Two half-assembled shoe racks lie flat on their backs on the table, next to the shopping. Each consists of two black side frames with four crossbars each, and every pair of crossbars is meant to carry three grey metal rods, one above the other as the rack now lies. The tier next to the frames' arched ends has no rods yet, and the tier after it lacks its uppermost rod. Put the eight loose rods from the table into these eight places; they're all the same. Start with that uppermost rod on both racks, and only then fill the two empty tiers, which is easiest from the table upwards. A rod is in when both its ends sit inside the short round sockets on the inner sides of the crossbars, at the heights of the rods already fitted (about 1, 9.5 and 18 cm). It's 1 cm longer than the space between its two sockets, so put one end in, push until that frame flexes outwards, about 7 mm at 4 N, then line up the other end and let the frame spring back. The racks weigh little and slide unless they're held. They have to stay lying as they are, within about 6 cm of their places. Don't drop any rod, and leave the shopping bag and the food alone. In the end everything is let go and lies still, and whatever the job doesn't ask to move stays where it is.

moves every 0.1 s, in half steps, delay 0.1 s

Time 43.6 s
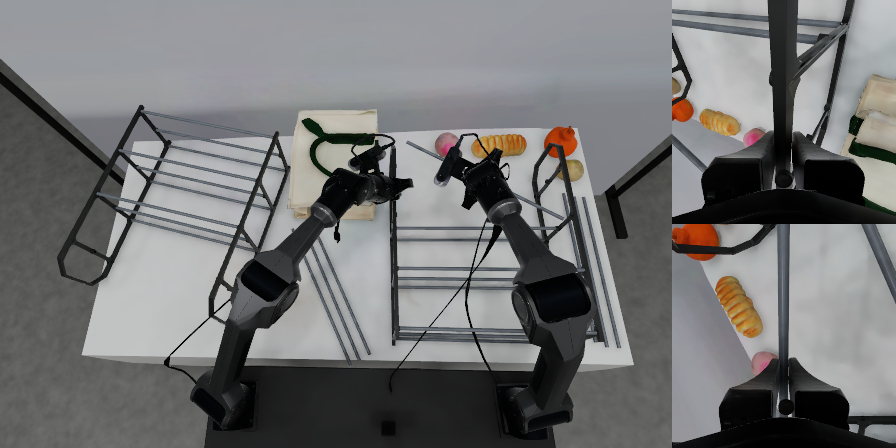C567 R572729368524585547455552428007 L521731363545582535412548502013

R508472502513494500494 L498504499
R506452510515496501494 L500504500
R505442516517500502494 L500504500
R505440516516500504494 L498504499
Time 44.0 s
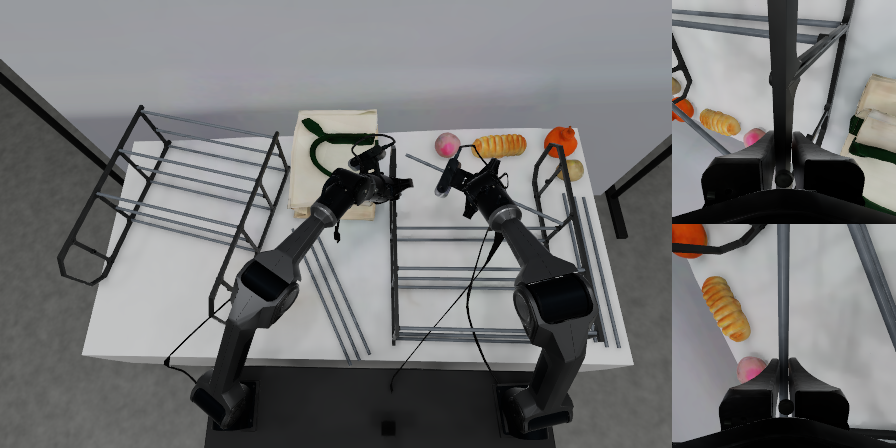C567 R572733366523585547458552426007 L521731363546582535412548502013

R505442516516502504494 L498504499
R503444515516502504494 L499504497
R501452514514502503494 L499504497
R500468512510502503494 L499504497
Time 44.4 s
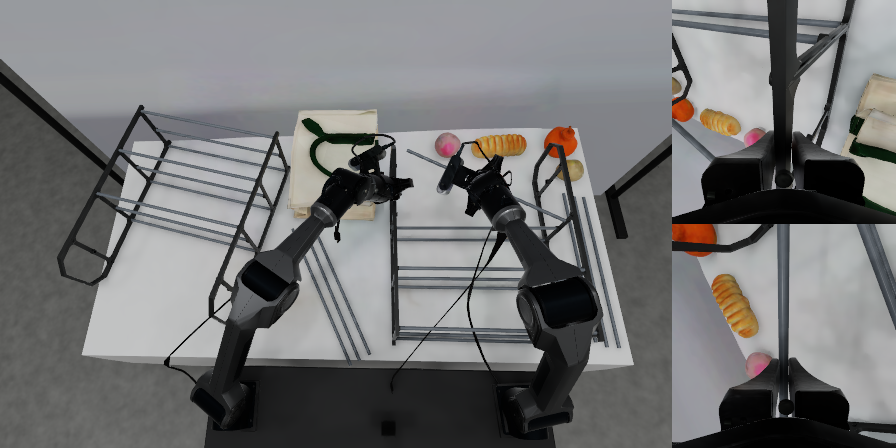C567 R573728367522583551458555428007 L521731363546582535412548502013

R501482507 L499504497
R501492503 L498504499
L498504499
L499504497
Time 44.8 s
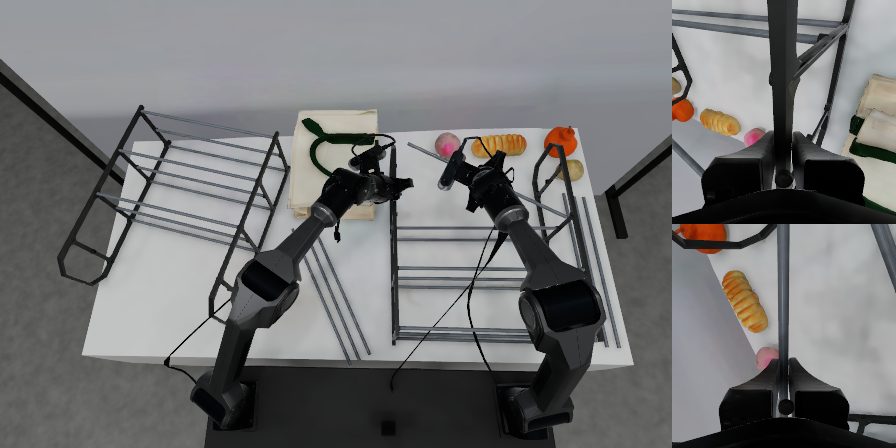C567 R573726368522582552457556430007 L521731363546582535412548502013

L499504497
R506498501 L498504499
R513496500500498500494 L498504499
R514496499 L498504499
R512498495500494500494 L498504499
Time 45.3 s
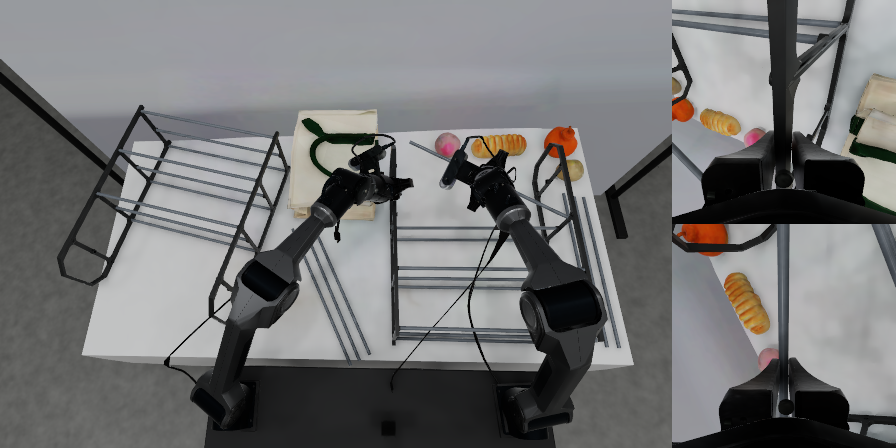C567 R575725369522582553456557431007 L521731363546582535412548502013

R505504491498494499494 L496504498
R501510489497492501494 L496504500
R500512488496490500494 L496504500
R497510489496486500494 L496504498
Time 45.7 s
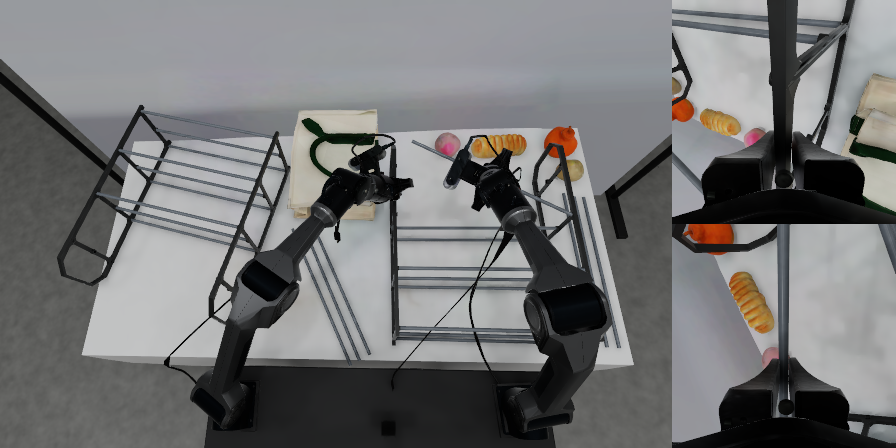C567 R575724369520581555458558430007 L521731363546582535412548502013

R494508490496486500494 L496504500
R494510490494484499494 L496504500
R493510487494482499494 L494504499
R493510483496482498494 L494504499
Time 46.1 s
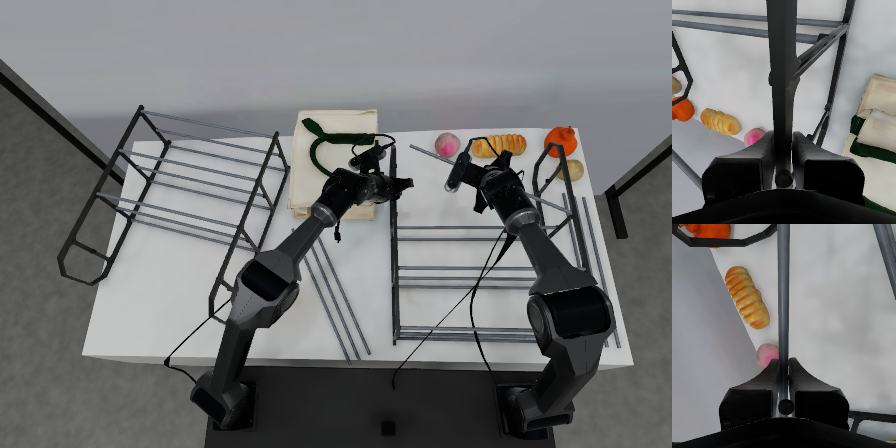C567 R575724367516583554461556427007 L521731363546582535412548502013

R496510475496480498494 L494506499
R497510471496478498494 L495506497
R500510479496484498494 L495504497
R502510488496488498494 L495504497
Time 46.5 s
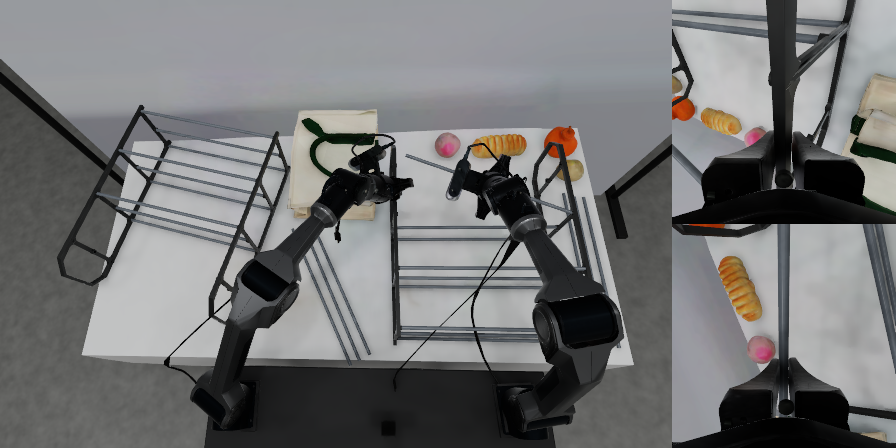C567 R573724363511583555467555423007 L521731364546582535413548502013

R504510493496494498494 L495506497
R505510496497494496494 L495506497
R505510496497496496494 L495504497
R505510496497496496494 L496506495
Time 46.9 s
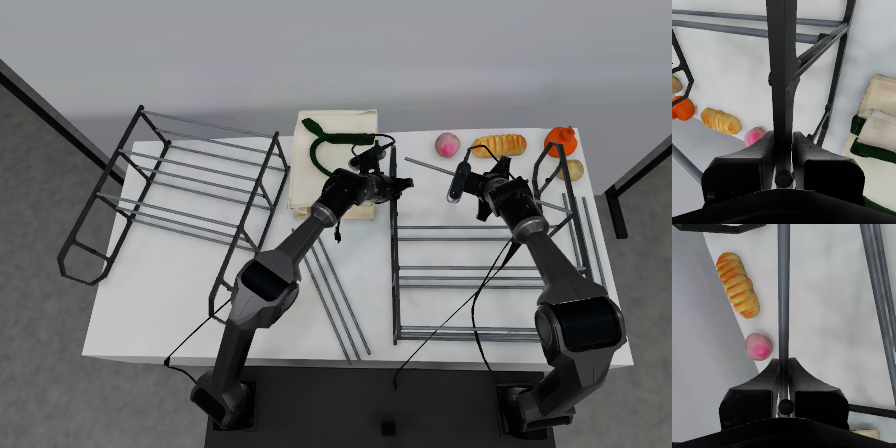C567 R573724363510583555468555423007 L521731364546582535413548502013

R505510496497496496494 L496506495
R505508498 L495506497
R505506498 L495504497
R504504500 L496504495
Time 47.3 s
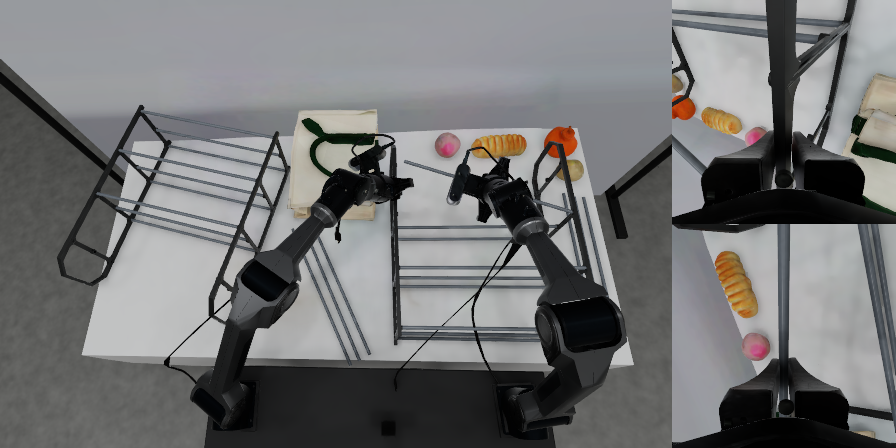C567 R573724363510583554469555422007 L521731364546581535413549502013

R504504500 L496506495
R504502500 L496504495
R504502500 L495504497
R504502500 L495504497
R503502499 L496504495
R504502500 L496504495
R503502499 L495504497
L496504498
L496502498
L496502498
L496502498
L496502498
L496502498
L496504498
L496502498
L496502498
R503500486497492501494 L496502498500500504490
R504500472496486503494 L496504500
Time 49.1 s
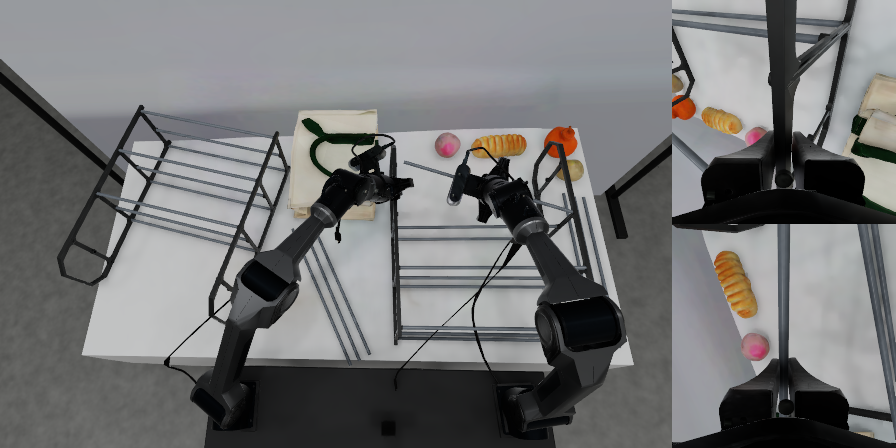C567 R573725362510584554470554421007 L521731364546581535413549502013

R505500462496480503494 L496504500
R502498458496478503494 L493504501
R505500457497478501494 L493504501
R505502457496478500494 L491504500
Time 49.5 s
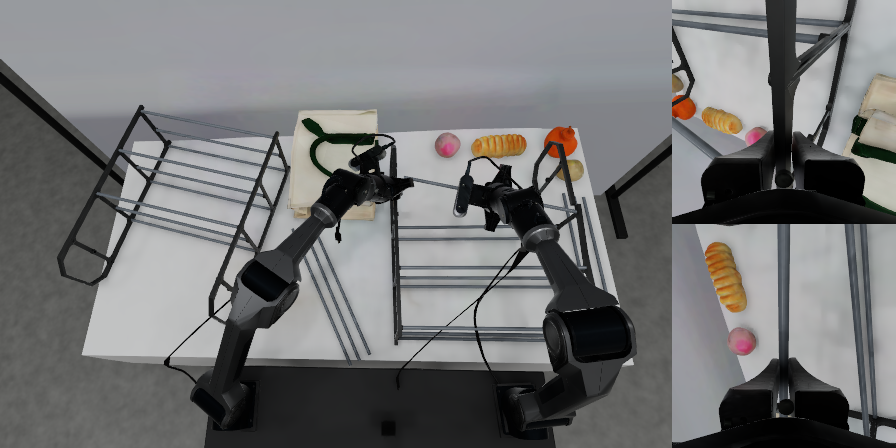C567 R574726356503585552482552416007 L522731364546581535413549502013

R505504462496482498494 L491504500
R505508466497484496494 L490504501
R504506472497488496494 L490504501
R504504480499492497494 L488504500
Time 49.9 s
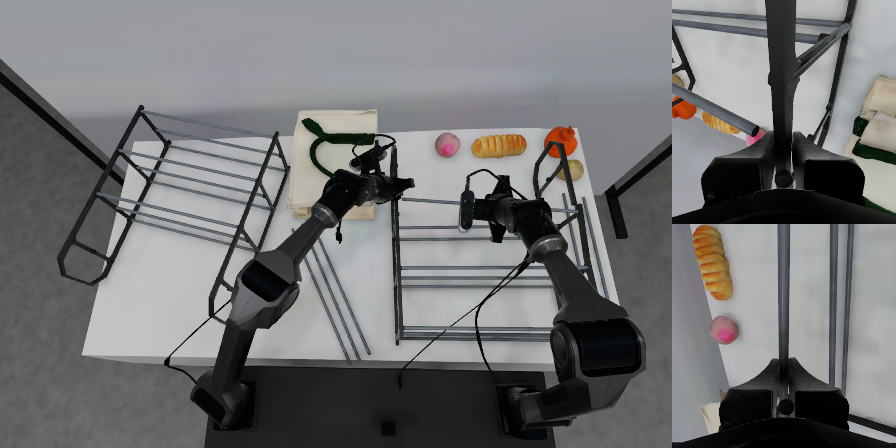C567 R574727350499587550494549413007 L522731363547581536413549502013

R504500489 L490504501
R504496493 L490504501
R504494497 L488504500
R505492498 L488504500
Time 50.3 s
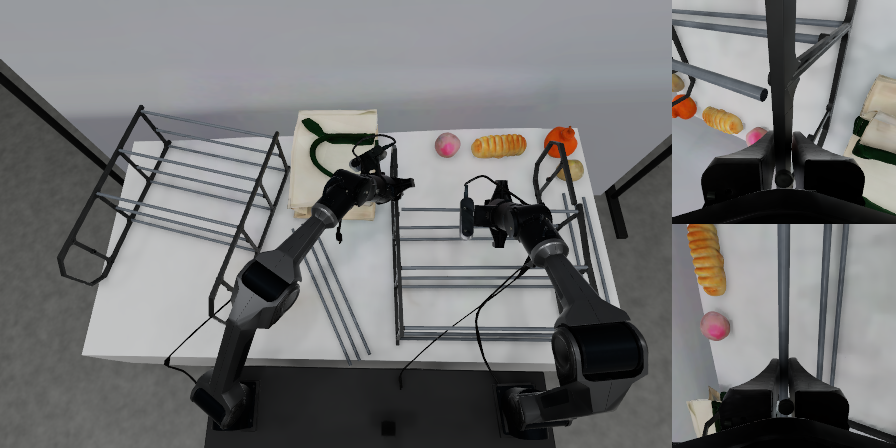C567 R574728349499587549497549413007 L522731363547581536413549502013

R504492500503504504494 L488504500
R504492500503504504494 L488504500
R504492500503504504494 L488504500
R504494500 L488504500
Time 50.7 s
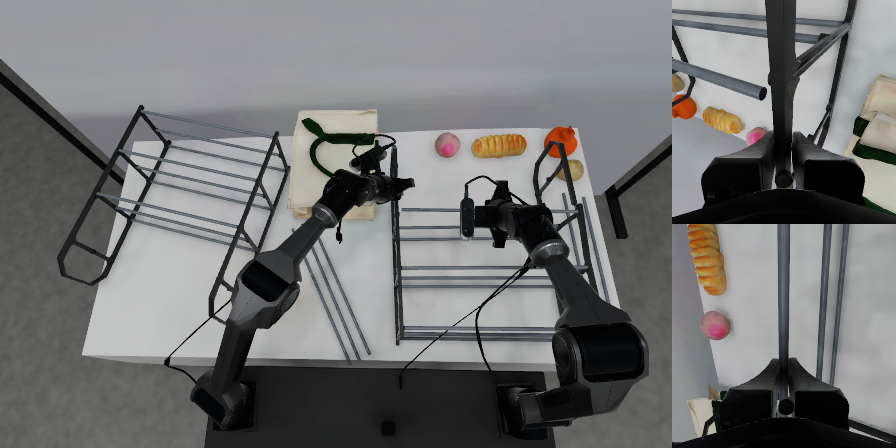C567 R574728348498587549497549413007 L522731363547581536413549502013

R504496500 L487504502
L487504502
L487504502
L487504502
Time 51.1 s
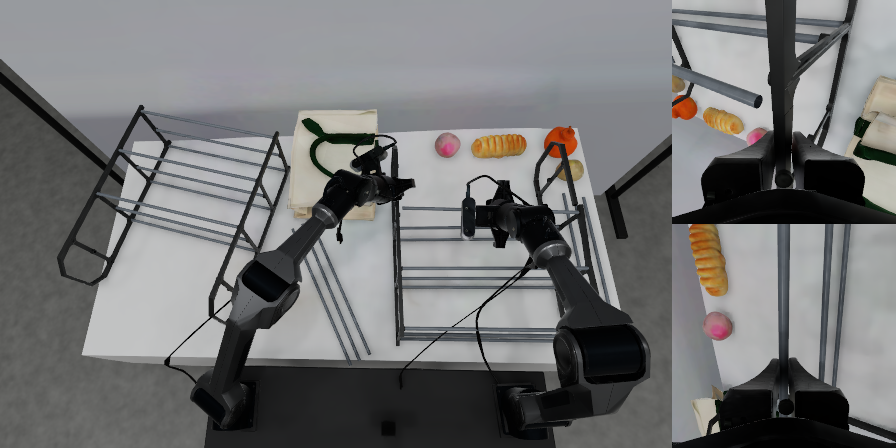C567 R574727348498587550496550413007 L522731363547581535413550502013

L487504502
L487504502
L487504502
R499504497499498497494 L487504502
R498508495499496497494 L487504502
R498508492498496495494 L487504502
R499510490498494495494 L487504502
R498510492498494495494 L487504502
R497508494497496496494 L486504504
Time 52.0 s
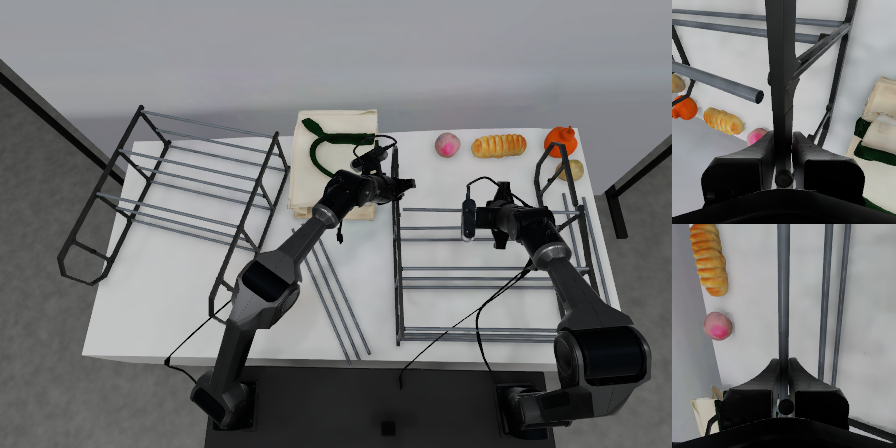C567 R574728348498586550497550414007 L523731363547581535413550502013

R491508495497496496494 L487504502
R485508494497496496494 L490502501
R478508495 L493502501
R472506496 L495500502499502502490
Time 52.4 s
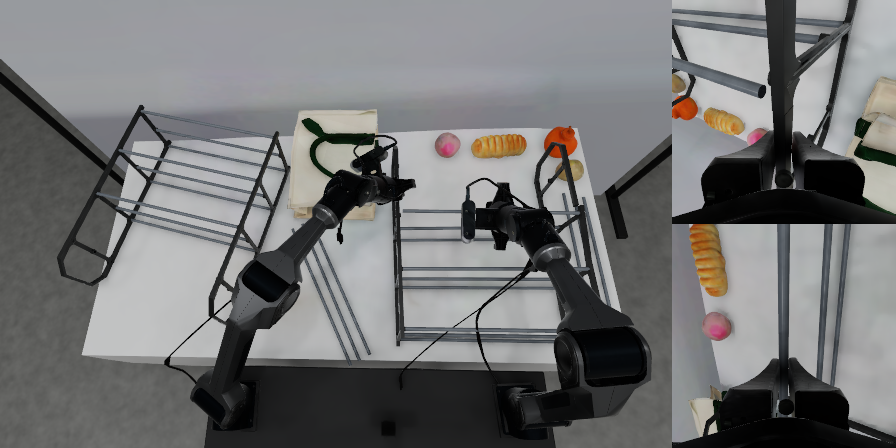C567 R574728347499587550497550413007 L523731363547581535413550502013

R474504497 L495500502
R476504498 L493500501
R479504497 L492500502
R479504497 L492502502
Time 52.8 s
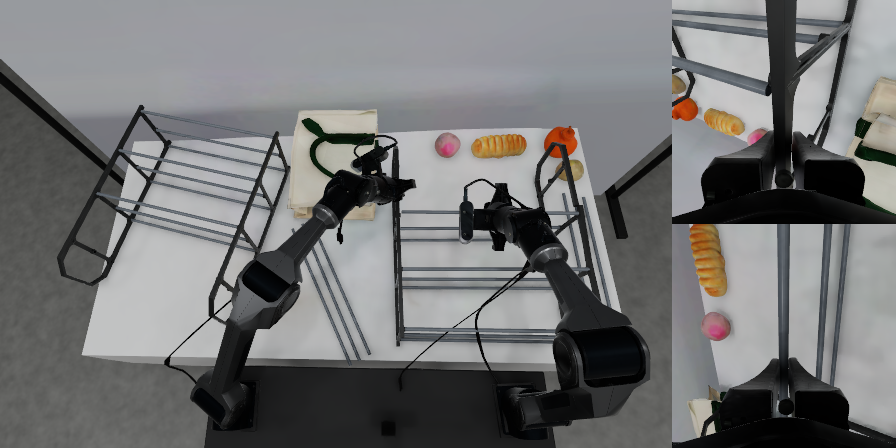C567 R574728347500586550498550414007 L523731363547581535413549502013

R479504497 L493500501
R479504497 L492500502
R483504498 L492500502
R485504499 L492500502
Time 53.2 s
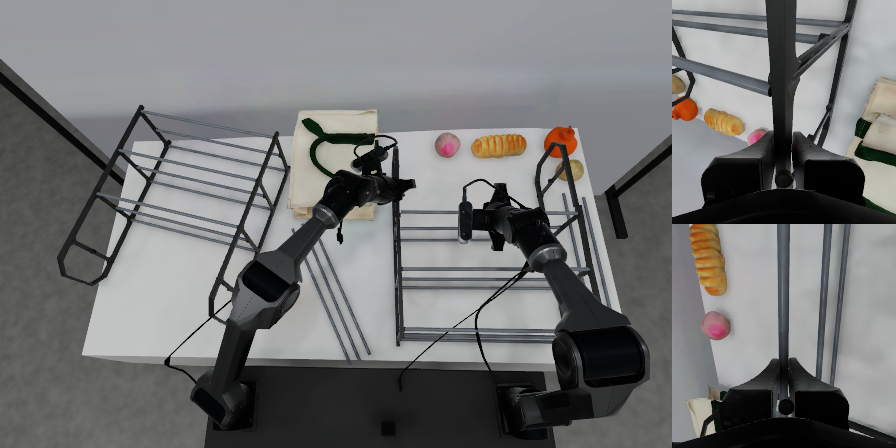C567 R573728347500586550498550414007 L523731363547581535413549502013

R485504499 L492500502
R489504499 L495500502
R489502499 L495500502
R491502500 L495500502
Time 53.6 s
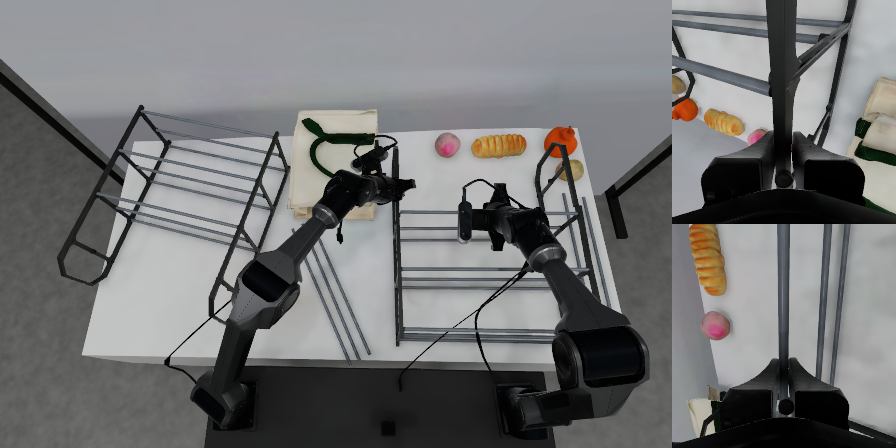C567 R573728347500587550497550413007 L523731363547581535413549502013

R494502499 L495500502
R494502499 L495500502
R496502500 L495500502
R496502500 L495500502
L495500502
L495500502
L495500502
L495500502
R501504498 L495500502
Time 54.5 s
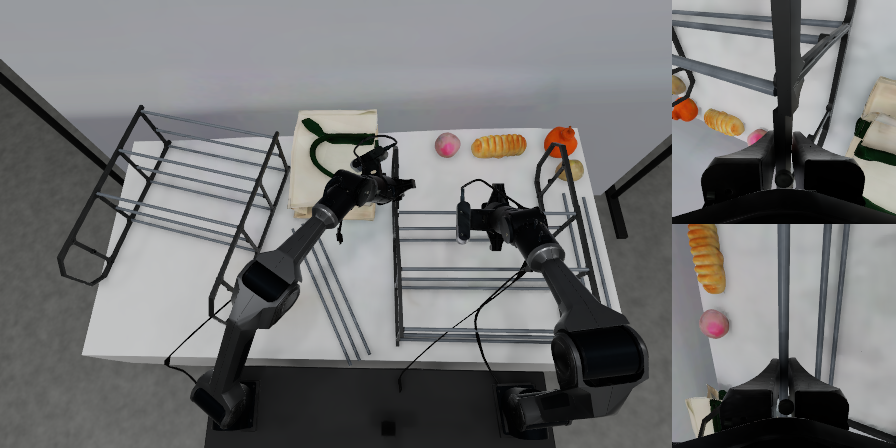C567 R572728347500587550498550413007 L523731363547581535413549502013

R504506497501496498494 L495500502
R504506497 L495500502
R503508495500496496494 L495500502
R505508496500496496494 L495500502
R504510493 L495500502
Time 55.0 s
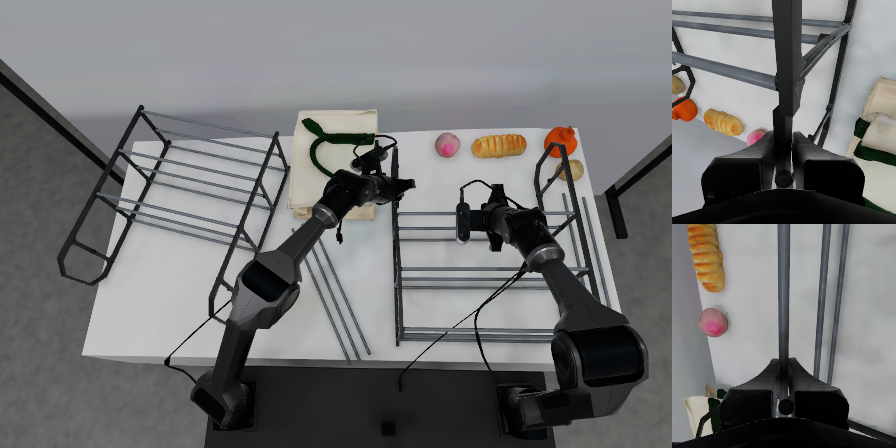C567 R572729347499587550499550413007 L523731363547581535413549502013

R503506499 L496500503
R501502503500502500494 L496500503
R501498503 L496500503
R503496504499502502494 L496500503
R503496504
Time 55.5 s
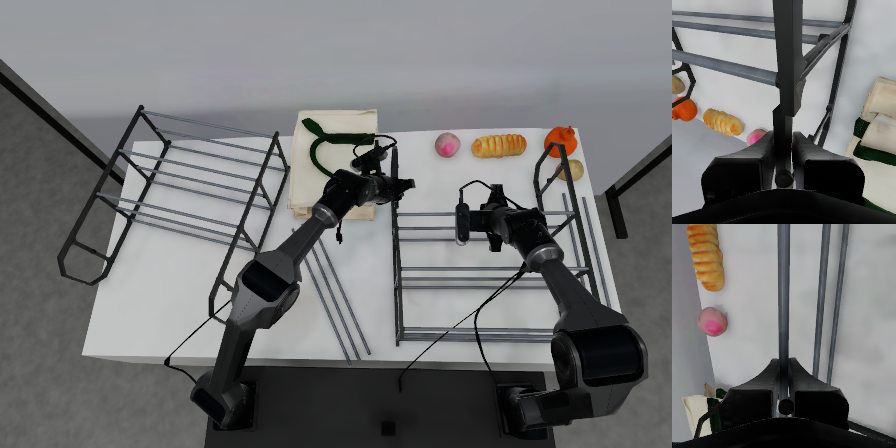C567 R571729347499587549500549413007 L522731363547581535413549502013

R504496505501504503494
R505496507
R504496509
R504496509
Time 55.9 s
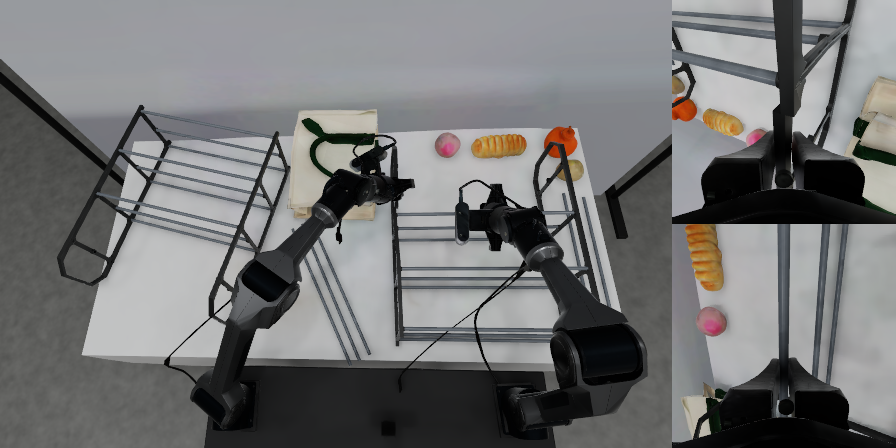C567 R571729347499587549500549413007 L522731363547581535413549502013

R505496507
R505496507502506501494
R505496507502506501494
R505496507504506502494
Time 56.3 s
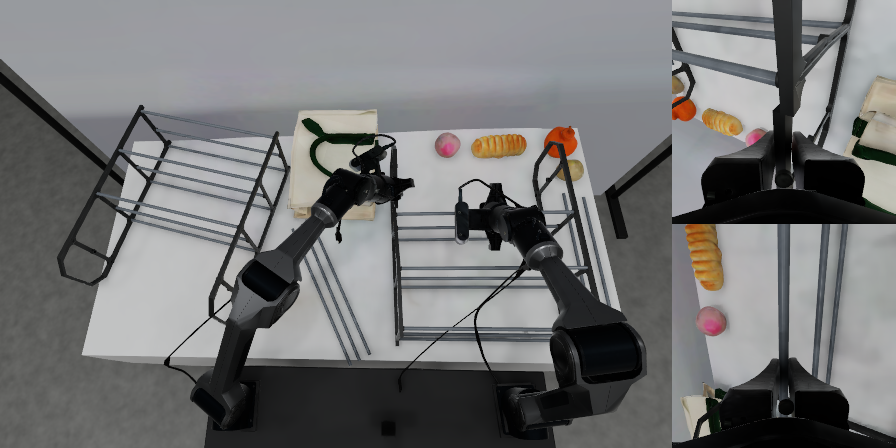C567 R571729347499587549500549413007 L522731363547582535413549502013

R504496505504506502494
R504496505
R504496505
R503496504
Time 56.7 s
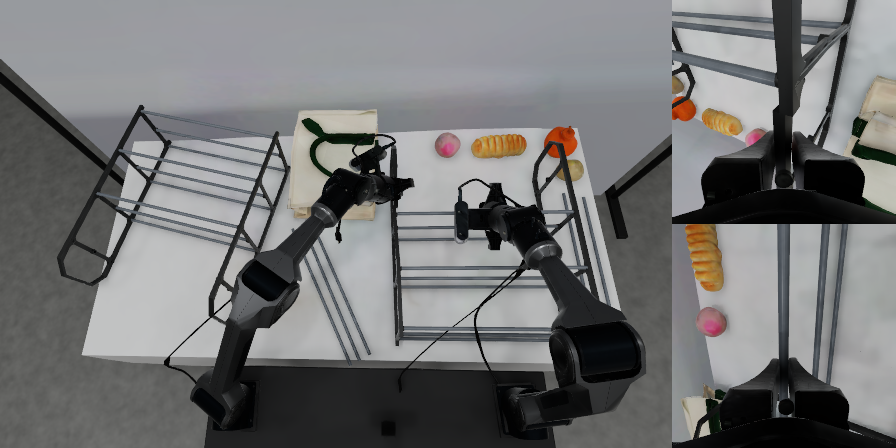C567 R571729348500587549499549413007 L522731363546582535413549502013

R501496503
hold
R502498501 L500500500
R504498500 L498500499
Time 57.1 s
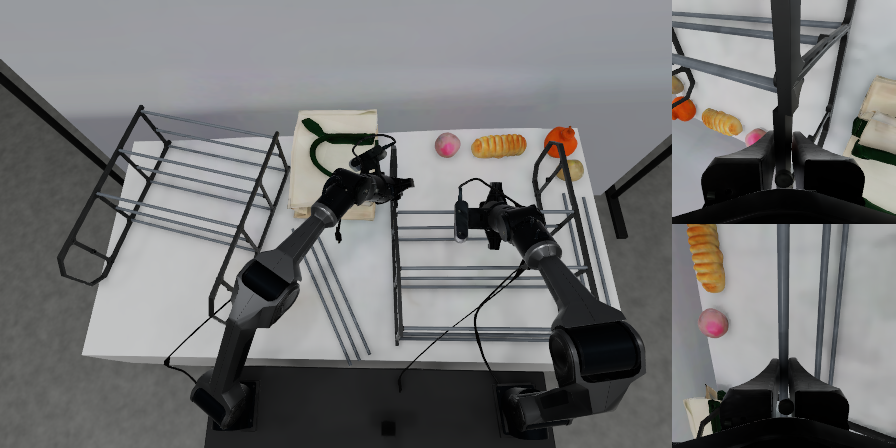C567 R571729348500587549498549413007 L522731363546582534413549502013

R510498499500498500494 L495502502501500503490
R517498498 L492504502
R520496497 L492504502
R520496497 L492504502
R516498495 L492504502
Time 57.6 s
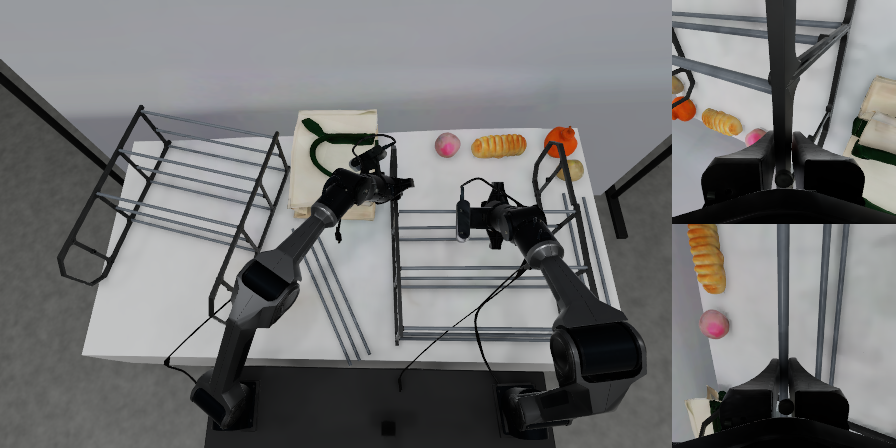C567 R572729348499587550498550413007 L522731363546582534413549502013

R515500494 L492504502
R515500492 L492504502
R515500492 L492504502
R515502492 L492504502
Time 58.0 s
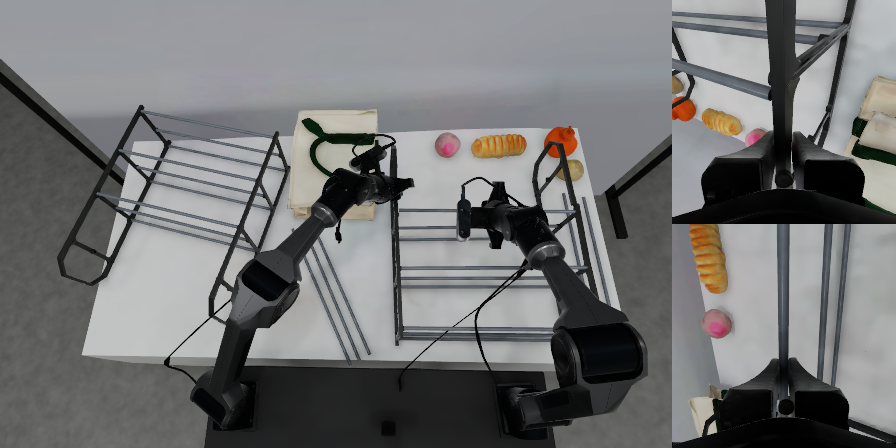C567 R572728348499586550497550414007 L522731363546582534413549502013

R513502493 L492504502
R513502493 L492504502
R512502495 L492504502
R511502497 L492504502
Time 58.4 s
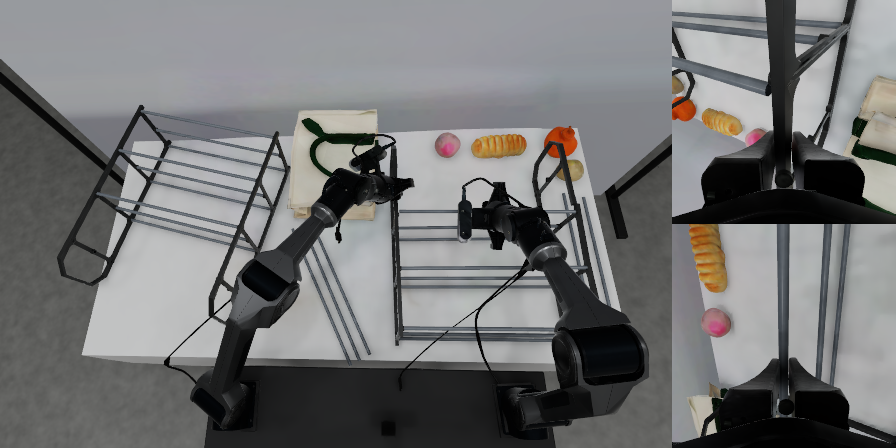C567 R573728348498587550498550413007 L522731363546582534413549502013

R508500498 L492504502
R505500498 L492504502
R505500498 L492504502
R504500497 L492504502
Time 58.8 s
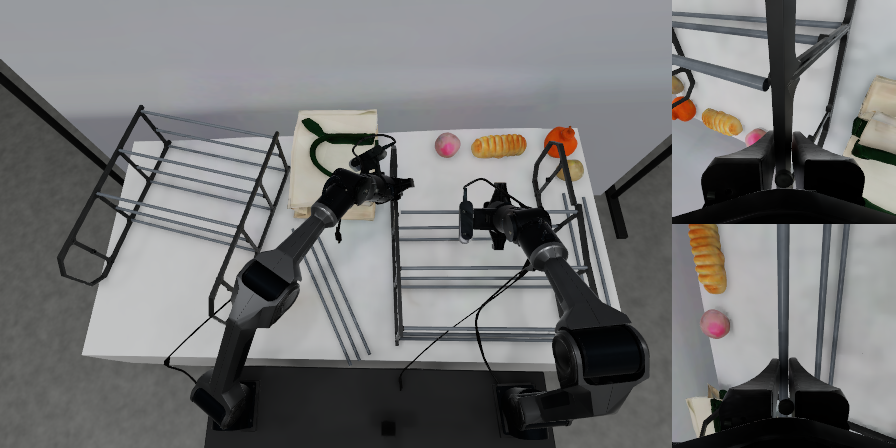C567 R573729348499587550498550413007 L522731363546582534413549502013

L492504502
L492504502
L492504502
R501500498498498499494 L492504502
R499502497 L492504502
L492504502
R498500499500496500494 L492504502
R496500500 L492504502
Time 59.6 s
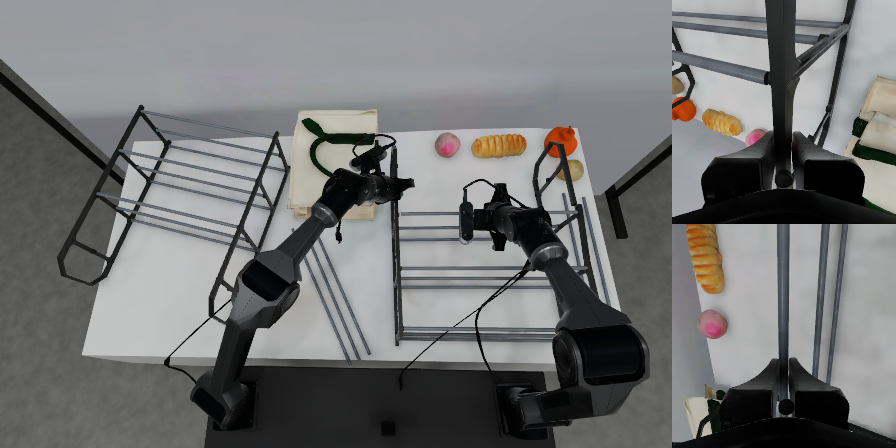C567 R573729347499587549499549413007 L522731363547582534413549502013

R493500501 L492504502
R488500500 L495502502
R486500501 L496502500
R480500503 L498500499
R474500502 L500500500
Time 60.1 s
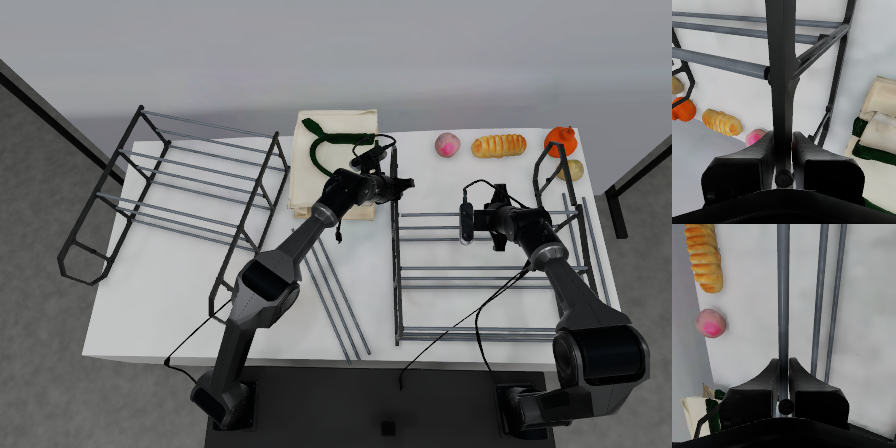C567 R573729347499587548500548413007 L522731363547582534413549502013

R476500503
R477500504
R479498505
R479498505
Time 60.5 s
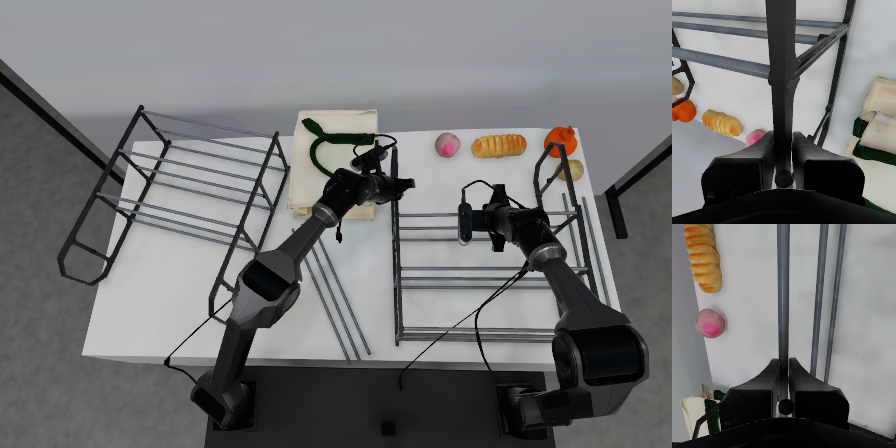C567 R573729346499588548500548412007 L522731363546582534413549502013

R479498505
R482498504
R484498505
R485498503
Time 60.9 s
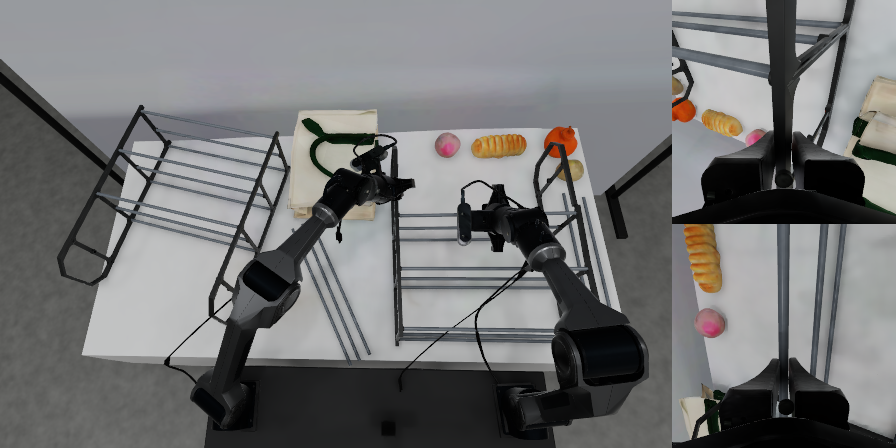C567 R572729346499588548500548412007 L522731363546582534412548502013

R488498505
R489498503
R489498503
R491498504
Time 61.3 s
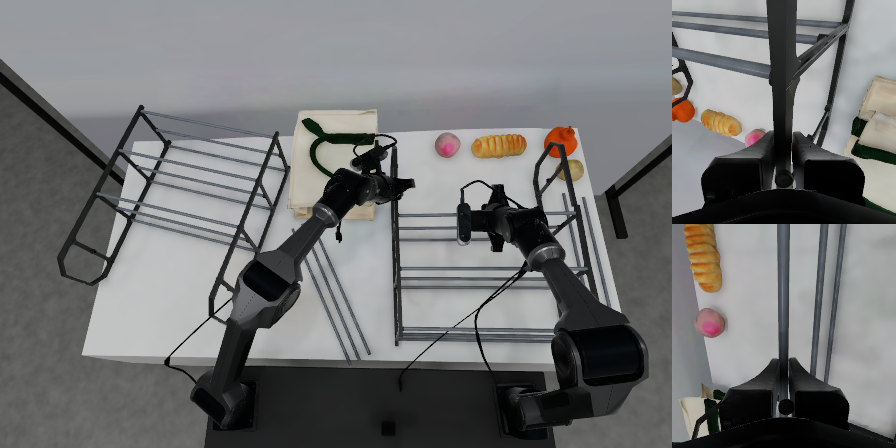C567 R572729346499588548500548412007 L522731363546582535412548502013

R494498503
R494498503
R495500504
R496500503
R496500503
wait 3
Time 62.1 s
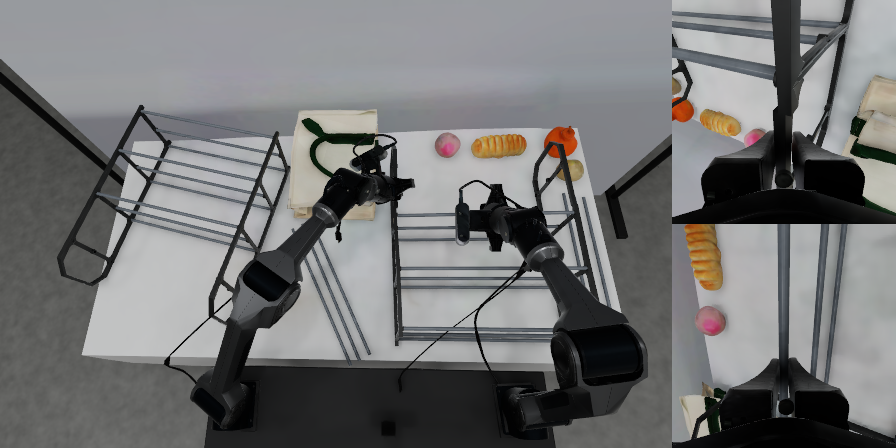C567 R571729347499587549501549413007 L522731363545582535412547502013

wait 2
R502500501
R504500502502502501494
R503500504
R503502504501504498494
R504502505
R504500505499506502494
R505498503 L504500497
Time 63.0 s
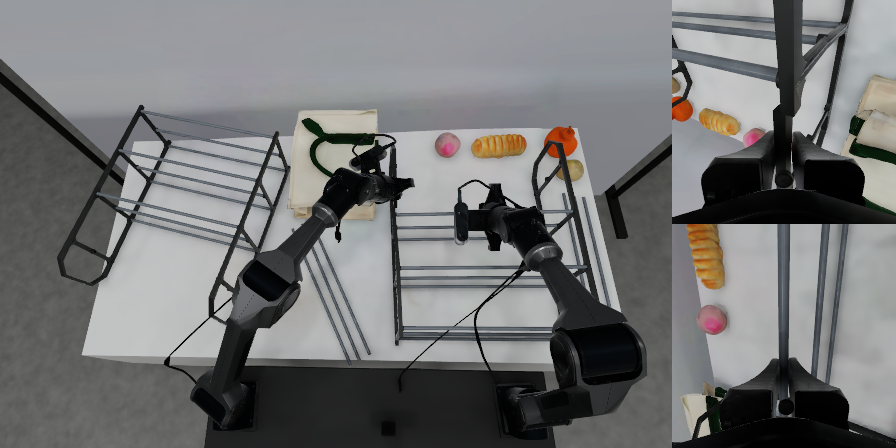C567 R571729347499587549501549413007 L521731363545582535412547501013

R505496503500506504494 L504500497
R506496501 L504500497
R507496499 L504500497
R507498499 L504500497
R507498499 L504500497
R507498499 L505500496
R504498500 L505500496
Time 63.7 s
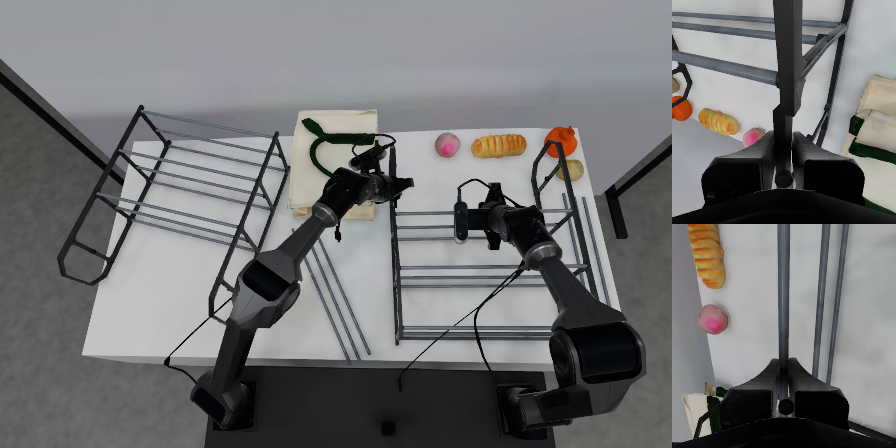C567 R571729348499587550500550413007 L521731363545582535412547501013

L504500497
L504500497
R504500497 L505500496
R504500497 L505500496
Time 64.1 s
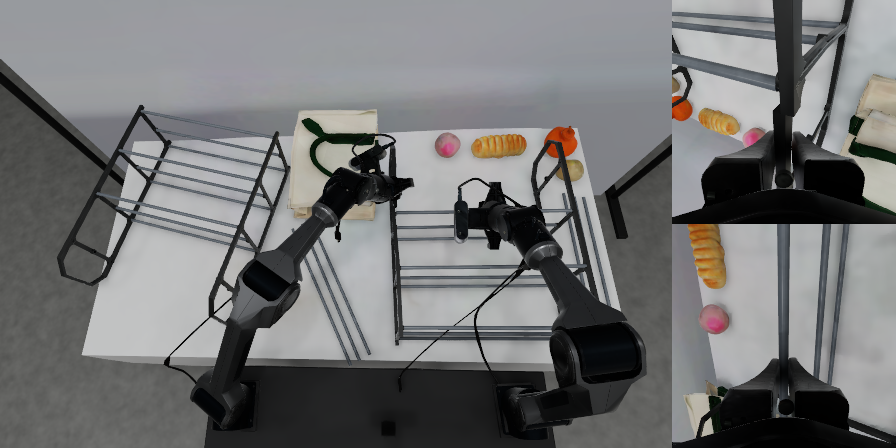C567 R571728348498587550499550413007 L521731363545582535412547501013

L504500497
L504500497
L504500497
L504500497
L504500497
R504500497498500499494 L504500497
R503500495 L504500497
R504500493498496499494 L504500497
R504502493 L504500497
R502502492 L504500497
R502504492 L504500497
R502504492 L504500497
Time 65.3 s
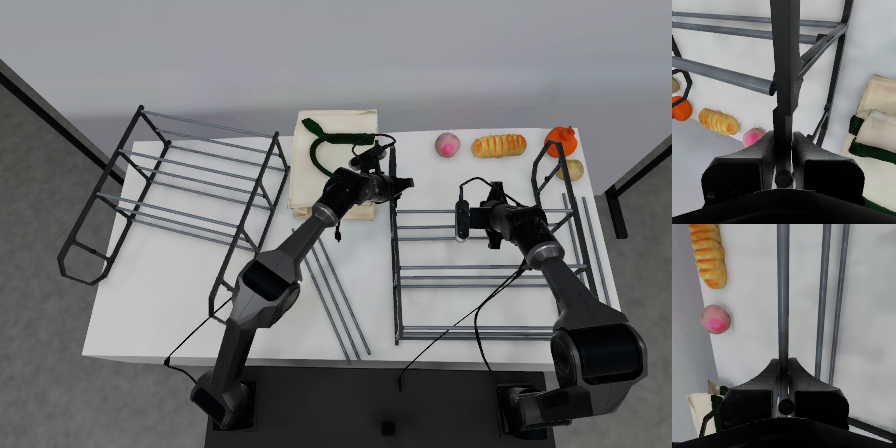C567 R571728348498587550499550413007 L521731363545582535412547501013

R502504492 L504500497
R501504494 L504500497
R501504494 L504500497
R501504494 L504500497
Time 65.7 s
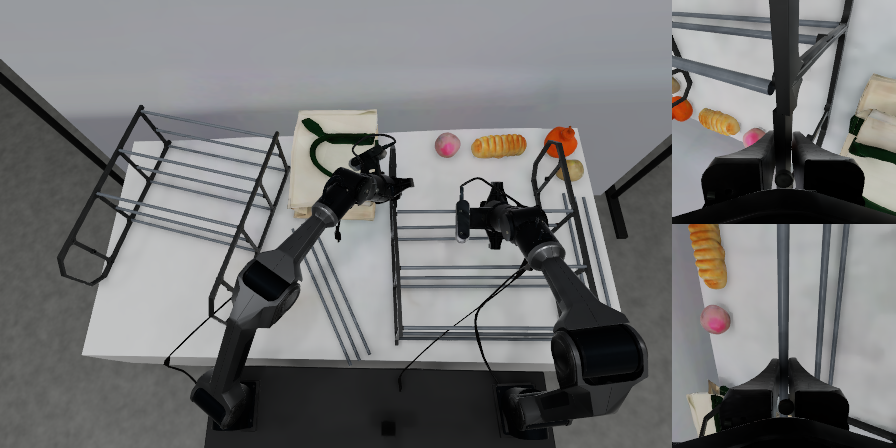C567 R571728348498587550498550413007 L521731363545582535412547502013

R500504496 L504500497
R500504496 L504500497
R499504497 L504500497
R499504497 L504500497
R499504497 L504500497
R499504497 L504500497
L504500497
L504500497
L504500497
L504500497
L504500497
L504500497
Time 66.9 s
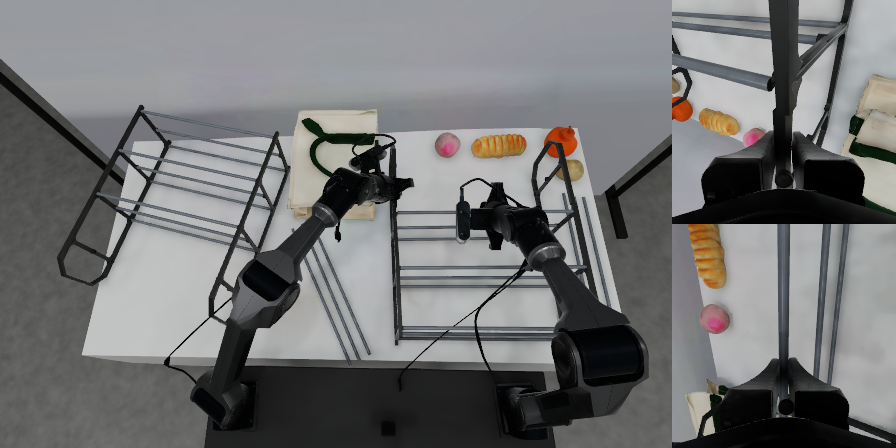C567 R571728347498587550499550413007 L521731363545582535412547502013

R499504497 L504500497
R498506499499500497494 L504500497
R498508499 L504500497
R499508502 L504500497
R500506504501504498494 L504500497
R501506507502504496494
R501508507
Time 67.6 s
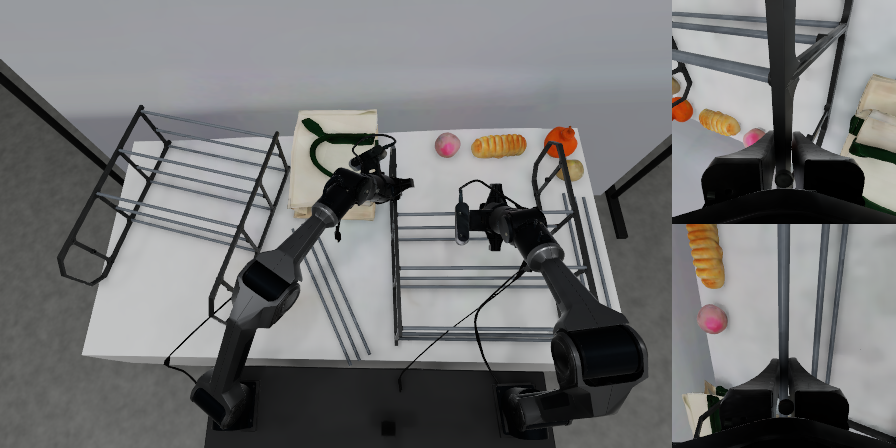C567 R571729347499587550500550413007 L521731363545582535412547502013

R502510508500504496494 L503500499
R502512508 L503500499
R502512508500502496494
R501508507
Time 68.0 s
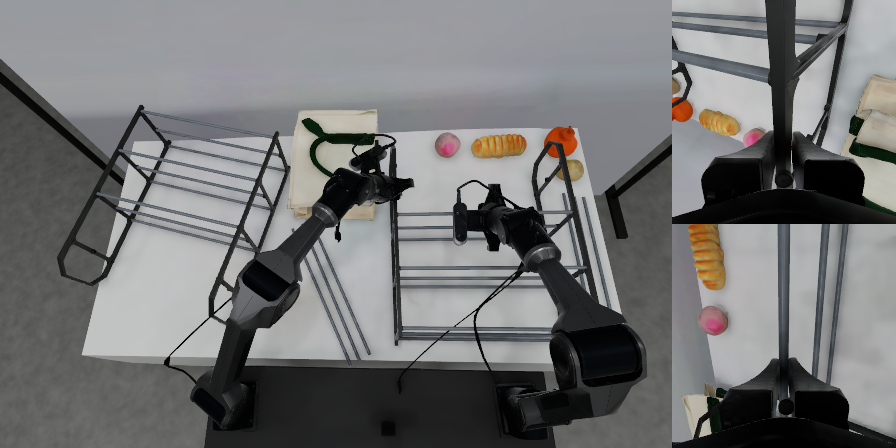C567 R571729347500587550500550413007 L521731363545582535412547502013

R501506507500500500494
R501504507 L503500499
R499502506501500503494
R499502506
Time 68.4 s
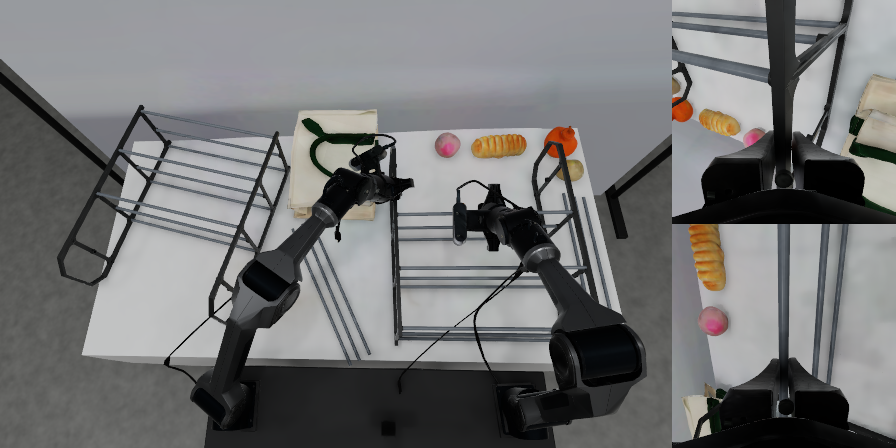C567 R571729347501587550500550413007 L521731363545582535412547502013

R499502506
R501502507
R501502507
R500502504
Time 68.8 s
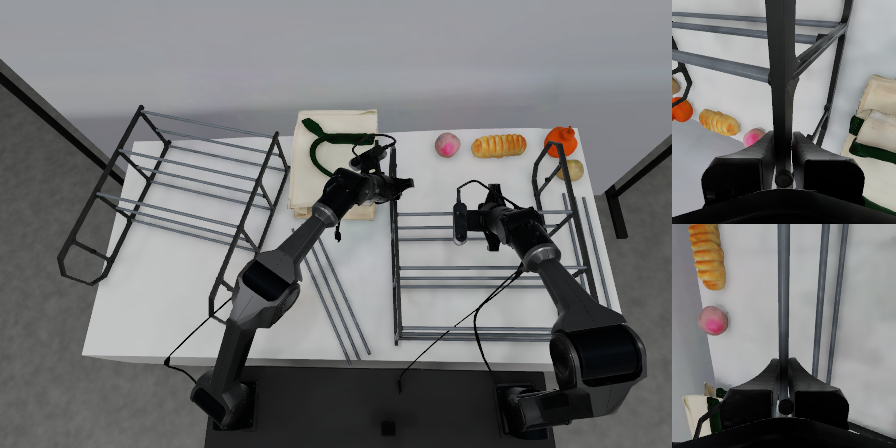C567 R571729347500587550500550413007 L521731363545582535412547502013

R500502504
R502502505
R500502504
R500502504
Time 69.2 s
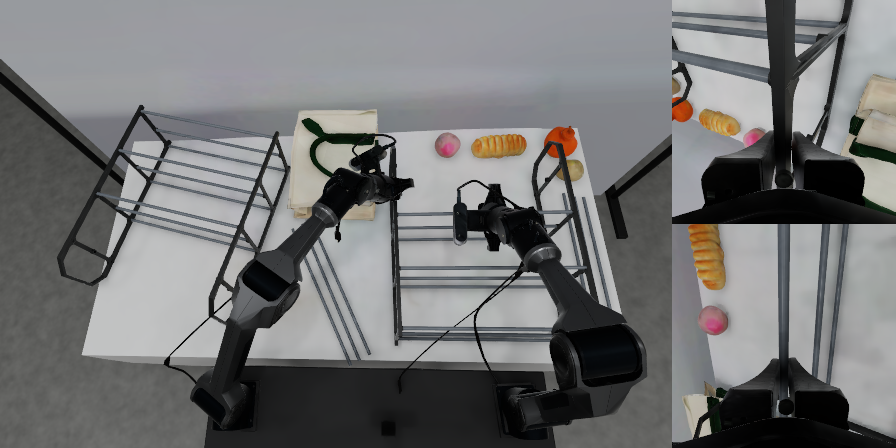C567 R571729347500587550500550413007 L521731363545582535412547502013

R500502504
R500502504
R500502504
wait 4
R500500504
R499500506
R500500509499504502494 L504500497
R501498507 L504500497
R500500504
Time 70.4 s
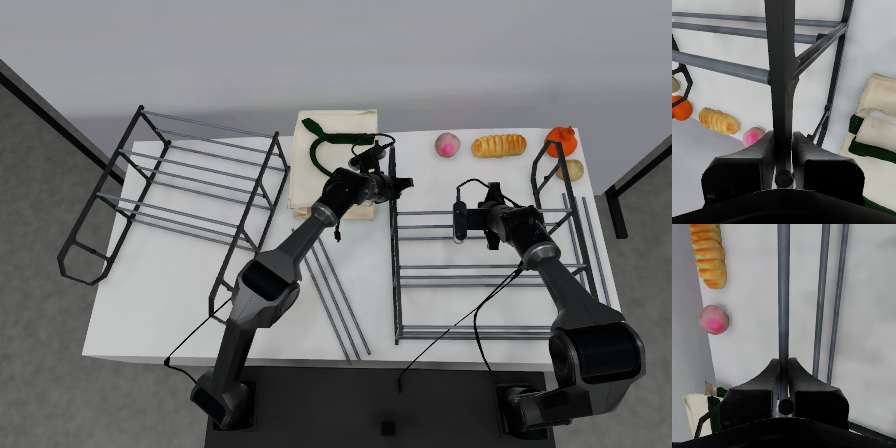C567 R570729348500587550501550413007 L521731364545582535412548501013

L504500497
L504500497
L504500497
L502500496
L503500495
L505500496
L504500497
L502500496
L505500496
L502500496
L502500496
L502500496
R498500495 L502500496
R497500489 L502500496
R496500491
R496500491
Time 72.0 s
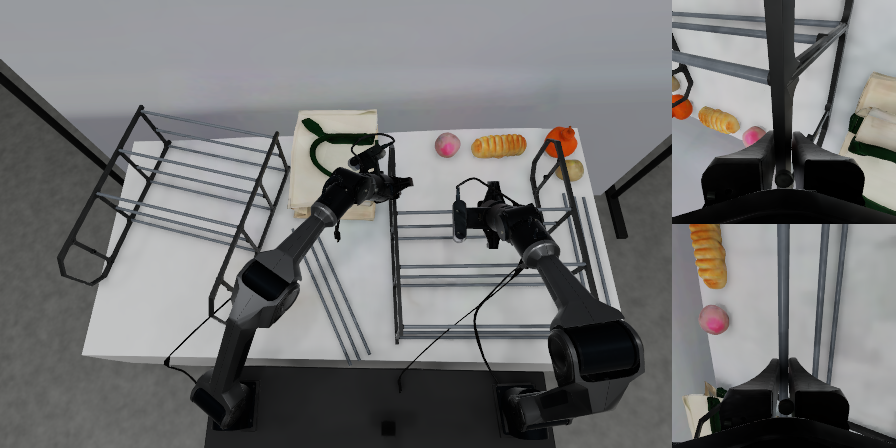C567 R570729348500587550501550413007 L521731364545582536412548501013

R496500491499504502519
R496500491499504502519
R498500492500502500514
R497490496
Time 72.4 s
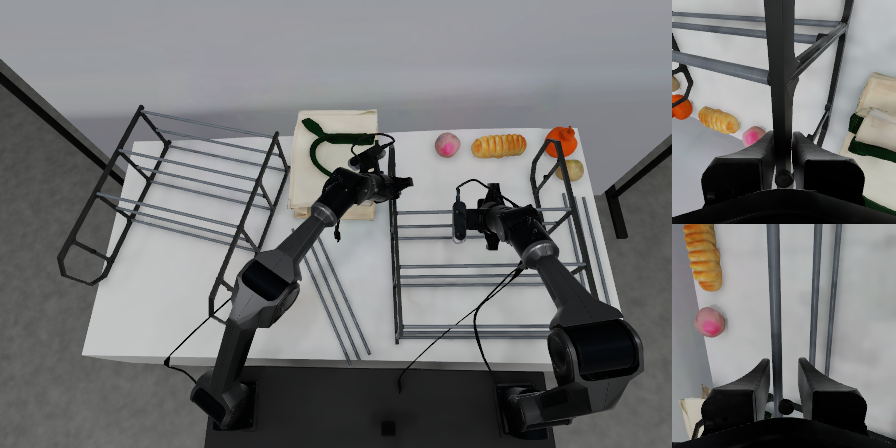C567 R571730347500588548499548412024 L521731364545582536412548501013

R496486500
R496486500
R497488501
R503476490502502501500
